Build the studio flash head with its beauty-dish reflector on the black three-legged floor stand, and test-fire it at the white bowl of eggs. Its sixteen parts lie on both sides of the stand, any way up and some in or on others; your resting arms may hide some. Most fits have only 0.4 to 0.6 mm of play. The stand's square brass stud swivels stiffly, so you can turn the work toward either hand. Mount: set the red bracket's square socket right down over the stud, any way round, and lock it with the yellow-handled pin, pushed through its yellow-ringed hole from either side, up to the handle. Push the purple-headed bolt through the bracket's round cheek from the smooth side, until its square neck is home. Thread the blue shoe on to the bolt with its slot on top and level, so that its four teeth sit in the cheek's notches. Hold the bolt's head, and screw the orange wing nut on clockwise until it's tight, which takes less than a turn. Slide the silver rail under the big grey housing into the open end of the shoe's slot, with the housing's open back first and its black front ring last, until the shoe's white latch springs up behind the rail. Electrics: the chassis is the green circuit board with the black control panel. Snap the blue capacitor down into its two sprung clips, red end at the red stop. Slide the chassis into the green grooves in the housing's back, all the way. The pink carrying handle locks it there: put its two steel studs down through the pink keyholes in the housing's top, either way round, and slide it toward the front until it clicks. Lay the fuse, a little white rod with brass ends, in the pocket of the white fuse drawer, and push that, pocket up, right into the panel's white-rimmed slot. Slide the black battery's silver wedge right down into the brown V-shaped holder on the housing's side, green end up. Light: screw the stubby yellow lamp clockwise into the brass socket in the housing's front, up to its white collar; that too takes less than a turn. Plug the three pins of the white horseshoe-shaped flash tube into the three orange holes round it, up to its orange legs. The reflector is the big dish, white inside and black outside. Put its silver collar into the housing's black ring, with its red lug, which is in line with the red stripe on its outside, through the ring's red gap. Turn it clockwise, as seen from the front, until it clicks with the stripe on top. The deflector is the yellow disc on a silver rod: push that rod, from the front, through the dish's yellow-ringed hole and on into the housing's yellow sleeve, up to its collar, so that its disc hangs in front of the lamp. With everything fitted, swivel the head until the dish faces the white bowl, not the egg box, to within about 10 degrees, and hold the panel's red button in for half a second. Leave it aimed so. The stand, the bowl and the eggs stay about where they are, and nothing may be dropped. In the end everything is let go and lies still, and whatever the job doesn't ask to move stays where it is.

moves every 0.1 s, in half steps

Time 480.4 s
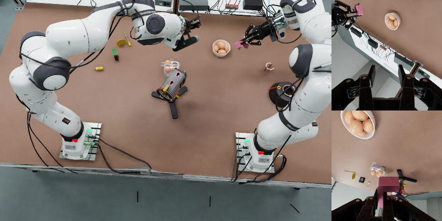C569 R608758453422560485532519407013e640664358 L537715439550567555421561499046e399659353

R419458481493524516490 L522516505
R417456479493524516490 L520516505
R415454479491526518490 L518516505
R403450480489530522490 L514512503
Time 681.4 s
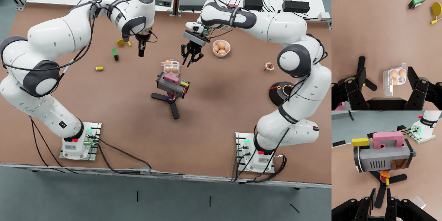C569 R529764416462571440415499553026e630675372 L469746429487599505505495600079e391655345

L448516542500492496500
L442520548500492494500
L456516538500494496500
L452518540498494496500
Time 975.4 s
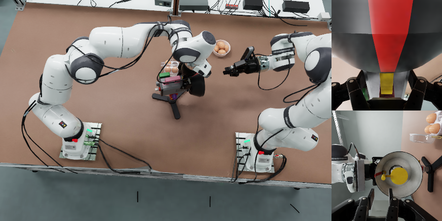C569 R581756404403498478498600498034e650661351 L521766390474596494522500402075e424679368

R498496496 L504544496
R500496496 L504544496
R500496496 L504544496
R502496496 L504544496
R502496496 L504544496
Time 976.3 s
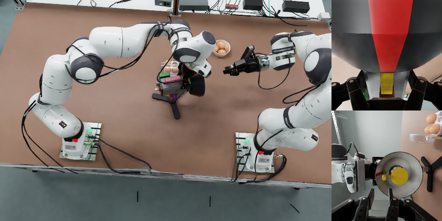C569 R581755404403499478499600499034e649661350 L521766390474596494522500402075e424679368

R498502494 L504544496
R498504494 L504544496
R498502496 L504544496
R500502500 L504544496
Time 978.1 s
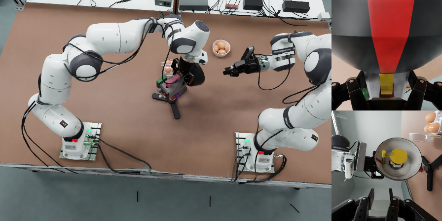C569 R581756403403499478500600498034e649661349 L520766394479596481567499426075e422679371

L494540500502478500490
L496544498502488500490
L498544498502492500490
L498544498502494500490
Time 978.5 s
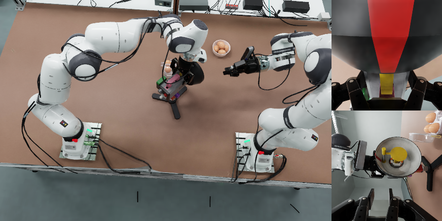C569 R581756403403499478500600498034e649660349 L519766394480596480570499429075e421679371

L498544498502494500490
L498544498502494500490
L498544498502494500490
L498544498502494500490
L498544498502494500490
L498544498502494500490
R513494515497502484500 L498544498502494500490
R525490527495502468500 L498544498502494500490
R538482538492502454500 L498544498502494500490
R544476538490502444500 L498544498502494500490
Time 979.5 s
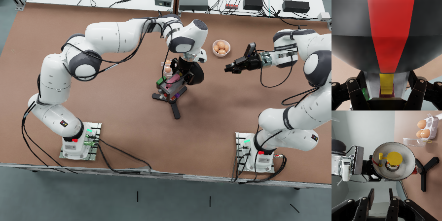C569 R583755408403510480511599497034e646659345 L519766394480596480570499429075e421679371

R547476532489500438466 L498544498502494500490
R549480528489502436466 L498544498502494500490
R547484528489502436467 L498544498502494500490
R545488528491504438483 L498544498502494500490
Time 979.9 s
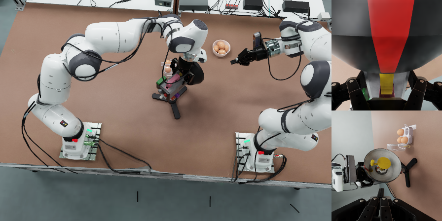C569 R591751415409537482539592494000e639655333 L519766394480596480570499429075e421679371

R543490530491506438500 L498544498502494500490
R541490530492506440500 L498544498502494500490
R543490532490508440500 L498544498502494500490
R543488534492510440500 L498544498502494500490
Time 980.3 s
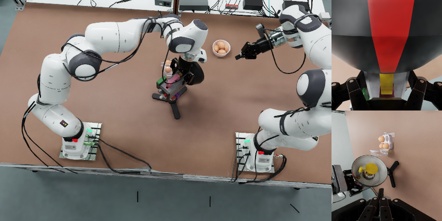C569 R597749420422561485563577490000e633654326 L519766394480596480570499429075e421679371

R546488538492512440500 L498544498502494500490
R548488540494514440500 L498544498502494500490
R550486542494516442500 L498544498502494500490
R550484544496516442500 L498544498502494500490
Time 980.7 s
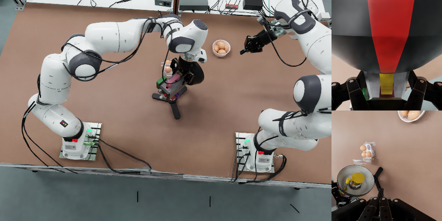C569 R603747427441580489581557484000e630653322 L519766394480596480570499429075e421679371

R554482546496518444500 L498544498502494500490
R554482548496520444500 L498544498502494500490
R558480550498522446500 L498544498502494500490
R560480554500524446500 L498544498502494500490
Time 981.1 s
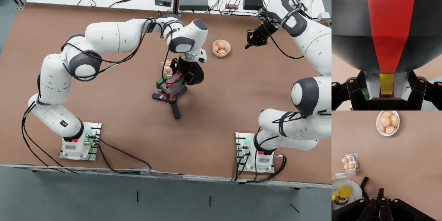C569 R610743434465593494591533475000e628653322 L519766394480596480570499429075e421679371

R564478555502524446500 L498544498502494500490
R566478559502526448500 L498544498502494500490
R562478558504522452500 L498544498502494500490
R556480558506520456500 L498544498502494500490
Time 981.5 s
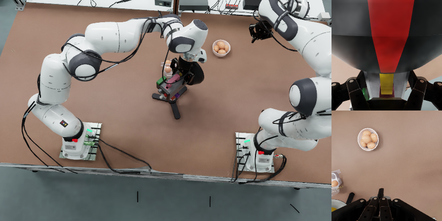C569 R619739440490600500593509466000e627654322 L519766394480596480570499429075e421679371

R529488531507498468500 L498544498
R502494508507476478500 L498544498
R489496484507460482500 L498544496
R489490466507450482500 L498544496
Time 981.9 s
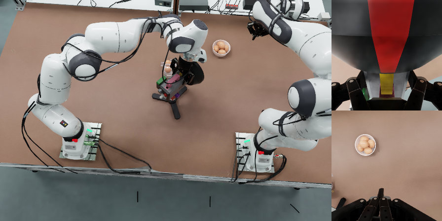C569 R618737442499600504597502476000e625654320 L519766394480596480570499429075e421679371

R494484450509448480500 L498544498
R500480440511446478500 L498544498
R505476436511446478500 L498544498
R509474434511446478500 L498544498
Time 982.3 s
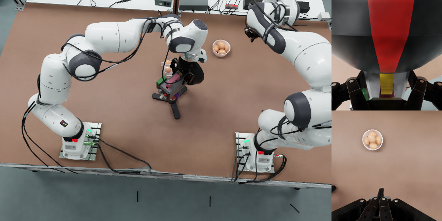C569 R614734436505599509600494503000e621655311 L519766394480596480570499429075e421679371

R509474432509446478500 L498544498
R509474432507446478500 L498544498
R507474432507446478500 L498544498
R507472432507448476500 L498544496
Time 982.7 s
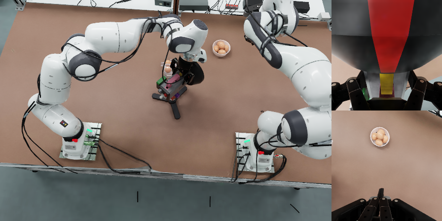C569 R612729427510598516595485529000e618657298 L519766394480596480570499429075e421679371

R509472430505448476500 L498544496
R507472428505448474500 L498544496
R507472424503448472500 L498544496
R505472424501448472500 L498544498
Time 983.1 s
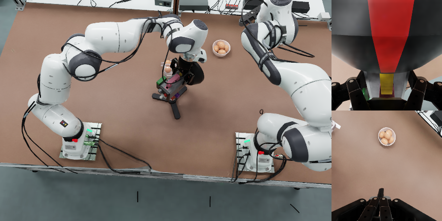C569 R609724418515596522582475552000e619661285 L519766394480596480570500429075e421679371

R503472424501448470500 L498544498
R501474424499448470500 L498544496
R499478430499452470500 L498544496
R499482436499458474500 L498544496
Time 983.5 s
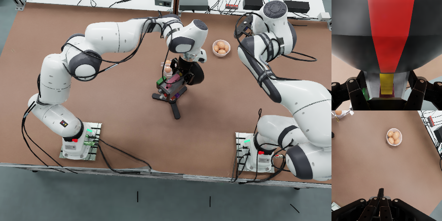C569 R605719409521594528563465570000e622666275 L519766394480596480570500429075e421679371

R504486448499464476500 L498544496
R513494463499476482500 L498544498
R515496471497480484500 L498544496
R515498475497484486500 L498544496
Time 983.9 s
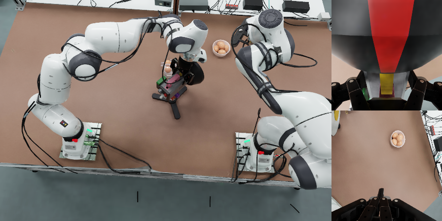C569 R603717403523592532550461577000e624669269 L519766394480596480570500429075e421679371

R515498477497484486500 L498544496
R513498477497484486500 L498544496
R513498475497484486500 L498544496
R511496476497486486500 L498544496
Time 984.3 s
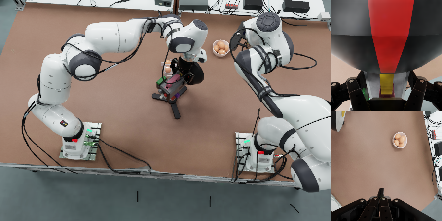C569 R601717401524591533543460581000e626670268 L519766394480596480570500429075e421679371

R513496475497486486500 L498544496
R515498481500490488500 L498544496
R519500487500494490500 L498544496
R522500491500496490500 L498544496
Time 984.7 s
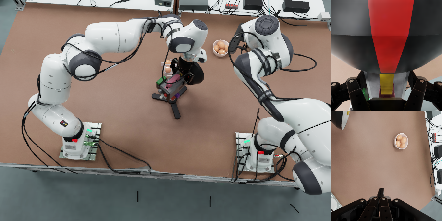C569 R600716399524591534539459582000e627671266 L519766394480596480570500429075e421678371

R522502493498498490500 L498544496
R522502493498498492500 L498544496
R522502493498498492500 L498544496
R516500495500498494500 L498544496
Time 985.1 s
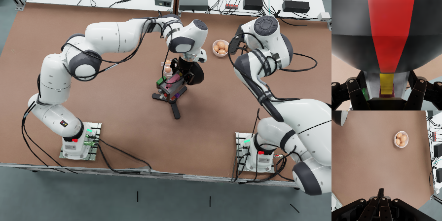C569 R602716399527590533537458583000e628671266 L519766394480596480570500429075e421678371

R512500496 L498544496
R506498498 L498544496
R504498498 L498544496
L498544496
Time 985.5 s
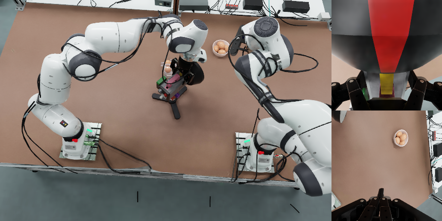C569 R603716398528590534536458583000e628671266 L519766394480596480570500429075e421678371

L498544496
L498544496
L498544496
R483498483498486492500 L498544496
R469494465497472482500 L498544496
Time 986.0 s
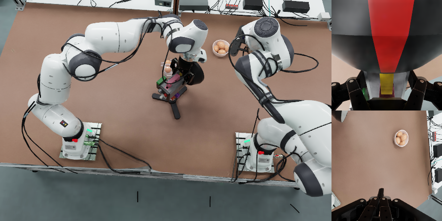C569 R603716398528590534533458585000e629672265 L519766394480596480570500429075e421678371

R454492450497462476500 L498544496
R444490440499456472500 L498544496
R437492439499454468500 L498544496
R436496441499454466500 L498544496
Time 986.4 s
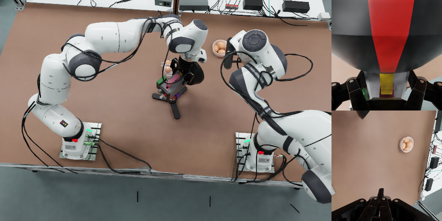C569 R595715389531587539508457590000e635673262 L519766394480596480570500429075e421678371

R432502445497456466500 L498544496
R428506449495456466500 L498544496
R424510453495458464500 L498544496
R416510455493458464500 L498544496
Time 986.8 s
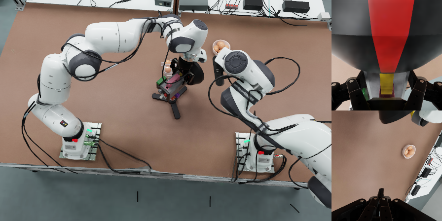C569 R586717380536581545480459589000e639675261 L519766394480596480570500429075e421678371

R408514458491458464500 L498544496
R400516460489460464500 L498544496
R417514473489470474500 L498544496
R411520478485472475500 L498544496
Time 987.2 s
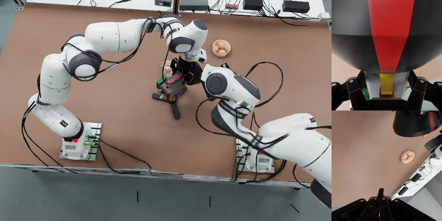C569 R576719374540575552457465584000e639674262 L519766394480596480570500429075e421678371

R407524478483470473500 L498544496
R415522481485476477500 L498544496
R405526476485474475500 L498544496
R401528474483472473500 L498544496
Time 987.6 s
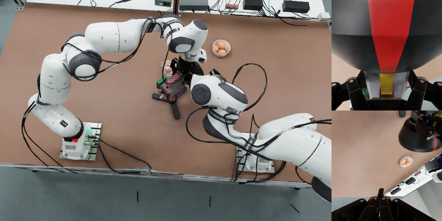C569 R567722370543571555443475578000e636670267 L519766394480596480570500429075e421678371

R409526478485476475500 L498544496
R403530478483476475500 L498544496
R399534480483476473500 L498544496
R405530486483478477500 L498544496
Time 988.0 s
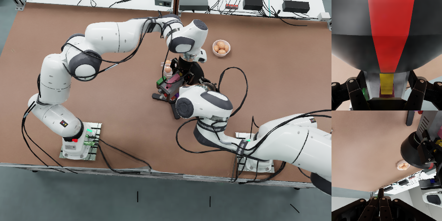C569 R557726366546566559430486570000e631665274 L519766394480596480570500429075e421678371

R399534484481478475500 L498544496
R395536484479476473500 L498544496
R403534484479478477500e418470597 L498544496
R397538482477478477500e412478598 L498544496
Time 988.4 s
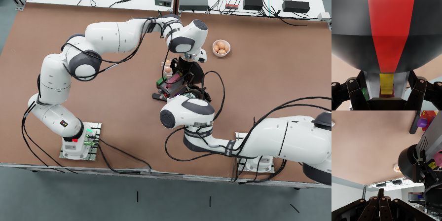C569 R546731363549561562421501562000e621662282 L519766394480596480570500429075e421678371

R395536482477478475500 L498544496
R405528484479480479500 L498544496
R401526484479480479500 L498544496
R401522484479478477500 L498544496
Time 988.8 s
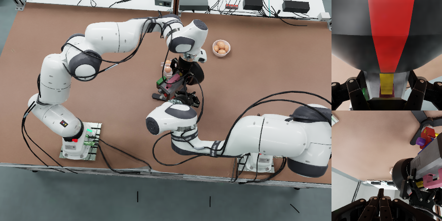C569 R535739361551559563416517552000e609664287 L519766394480596480570500429075e421678371

R409516486481482479500 L498544496
R407520484485482475500 L498544496
R401528482485482473500 L498544496
R409526482487484477500 L498544496
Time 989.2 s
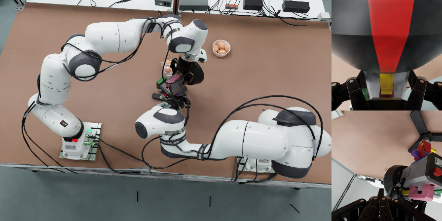C569 R525743360552556564415533540000e598670286 L519766394480596480570500429075e421678371

R403532482487482473500 L498544496
R397534482487482471500 L498544496
R409526482487486479500 L498544496
R403530484483484475500 L498544496
